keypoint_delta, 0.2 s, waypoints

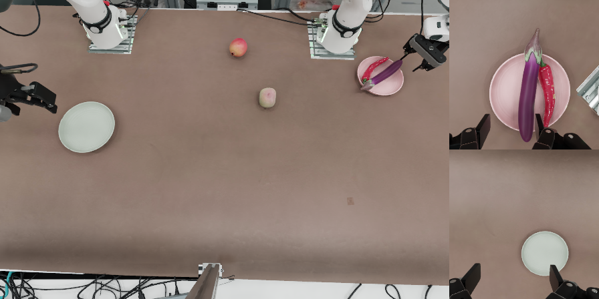R -457 591 297, 3 100 0, -100 3 -3, 89. L 704 868 639, -7 99 8, -63 -10 77, 60. Camera 1034, 0 95 32, 100 0 0

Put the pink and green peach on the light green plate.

R500500500 L496498505497499505502501498
